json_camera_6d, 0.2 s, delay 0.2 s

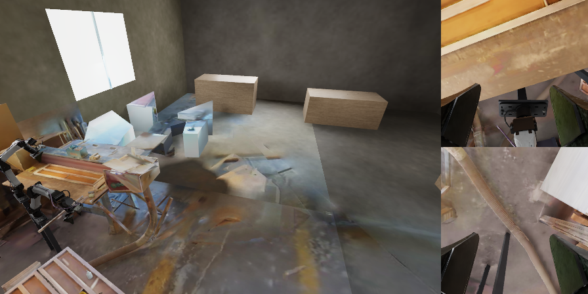R -1211 601 1818, 49 77 40, -10 51 -86, 87. L -1936 131 2304, 28 60 75, 82 27 -52, 87. Camera 1556, 0 -87 -50
{"right": {"position": [-1.211, 0.601, 1.818], "rotation": [0.863, -0.381, -0.331, -0.105, 0.506, -0.856], "gripper": 0.087}, "left": {"position": [-1.936, 0.131, 2.304], "rotation": [0.508, -0.755, 0.415, 0.815, 0.265, -0.515], "gripper": 0.087}}

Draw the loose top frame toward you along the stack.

{"right": {"position": [-1.229, 0.755, 1.676], "rotation": [0.724, -0.355, -0.591, -0.419, 0.454, -0.786], "gripper": 0.087}, "left": {"position": [-1.936, 0.131, 2.304], "rotation": [0.508, -0.755, 0.415, 0.815, 0.265, -0.515], "gripper": 0.087}}
